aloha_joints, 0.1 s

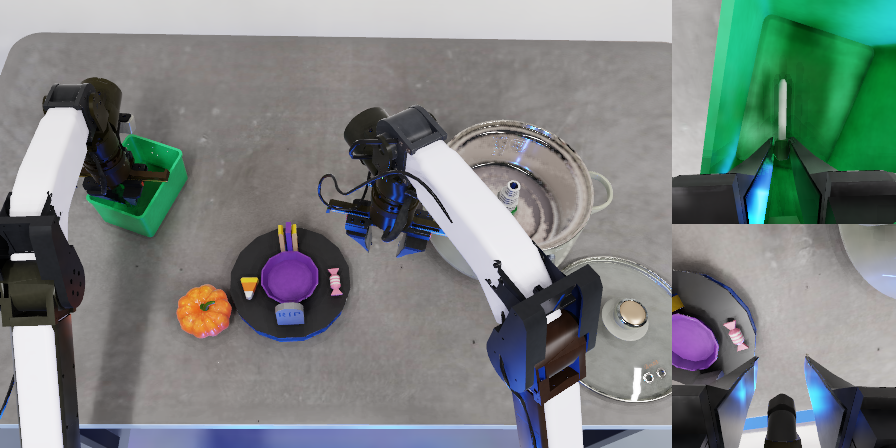R joints 30 120 117 -87 -4 43, 345 -96 133, -8 4 -100, -24 -97 -2, 38. L joints 1 142 131 -76 2 7, 487 313 32, 1 -2 -100, -8 -100 2, 14. Camera -39 -15 904, 48 -2 -88, -1 -100 1
[0.022, 2.482, 2.289, -1.333, 0.032, 0.116, 0.15, 0.518, 2.096, 2.044, -1.516, -0.070, 0.745, 0.43]

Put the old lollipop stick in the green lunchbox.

[0.025, 2.473, 2.266, -1.317, 0.039, 0.122, 0.00, 0.554, 2.069, 2.006, -1.427, -0.008, 0.615, 0.43]
